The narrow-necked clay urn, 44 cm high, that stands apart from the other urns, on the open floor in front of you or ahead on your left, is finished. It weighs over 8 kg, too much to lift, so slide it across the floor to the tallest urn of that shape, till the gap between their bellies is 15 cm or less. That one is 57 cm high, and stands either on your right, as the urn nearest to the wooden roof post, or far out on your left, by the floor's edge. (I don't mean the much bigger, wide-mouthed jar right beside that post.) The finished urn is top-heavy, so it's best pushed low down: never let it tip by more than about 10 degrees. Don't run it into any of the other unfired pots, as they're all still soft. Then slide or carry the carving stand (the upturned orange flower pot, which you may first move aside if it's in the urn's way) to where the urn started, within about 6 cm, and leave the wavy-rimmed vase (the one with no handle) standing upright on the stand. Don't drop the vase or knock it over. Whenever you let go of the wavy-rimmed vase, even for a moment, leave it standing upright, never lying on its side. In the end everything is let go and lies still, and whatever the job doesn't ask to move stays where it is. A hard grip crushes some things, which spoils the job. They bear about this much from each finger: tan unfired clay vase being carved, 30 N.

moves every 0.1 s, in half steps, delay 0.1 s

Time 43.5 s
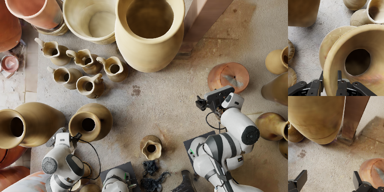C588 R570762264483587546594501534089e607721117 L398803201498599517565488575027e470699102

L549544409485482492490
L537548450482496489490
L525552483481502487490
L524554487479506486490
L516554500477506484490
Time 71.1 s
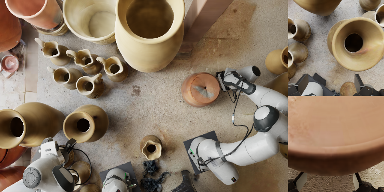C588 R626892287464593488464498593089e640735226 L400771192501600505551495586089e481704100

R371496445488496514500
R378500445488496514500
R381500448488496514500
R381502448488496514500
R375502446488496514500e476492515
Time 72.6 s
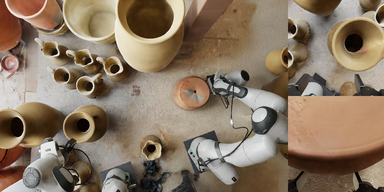C588 R609890280464592488464498593089e635729226 L400771192501600505551495586089e481704100

R365494439489496512500
R365496438487496511500
R370492441486496513500e469490517
R370492441486496513500
R370494441487496511500
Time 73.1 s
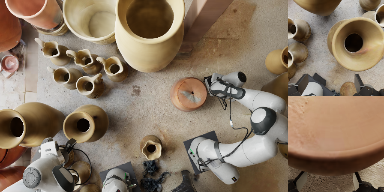C588 R604889279464593489464497593089e634728226 L400771192501600505551495586089e481704100

R365498438486494513500e466494520
R367496438486494513500e466492520
R365494439488494514500e466492520
R367496440488494514500
R365498438488494514500
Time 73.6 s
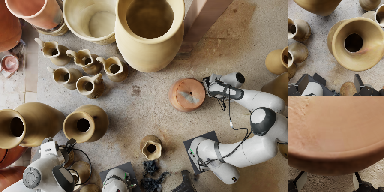C588 R601888277464593489465497594089e633727226 L400771192501600505551495586089e481704100

R365496438488494514500e466494522
R367496438488494514500e466494522
R365498438486494513500e465496524
R365498438486494513500
R368496440486492513500e468496523
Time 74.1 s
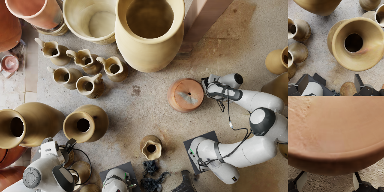C588 R599888276464593489465497594089e632726226 L400771192501600505551495586089e481704100

R370496441486492513500e466496522
R363498439486492513500e465498526
R363498439488490514500
R365498439488490514500
R369496439488492514500e468496523
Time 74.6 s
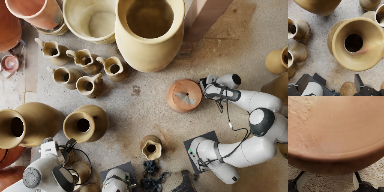C588 R596887275464593489466498594089e631726226 L400771192501600505551495586089e481704100

R371494439488492514500e468496521
R367492438488492514500e464492520
R369490439488492514500
R368490440488490514500e464492520
R372490443488488514500e462492521
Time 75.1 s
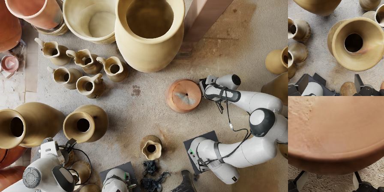C588 R595887274464593489467498594089e631725226 L400771192501600505551495586089e481704100

R367492440488488514500e461494525
R368492442490488514500
R355490437491488512500e457492524
R355490437491486512500e457492524
R359490438490486514500e457492524
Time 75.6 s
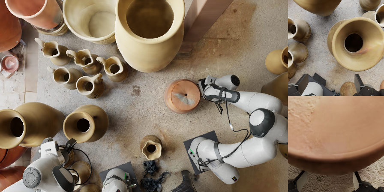C588 R593886274464593489468499595089e631725225 L400771192501600505551495586089e481704100

R360488440490486514500
R356490441490484514500e454494528
R360490449493484513500e452492529
R363492447493482513500e451494531
R364492452493482513500
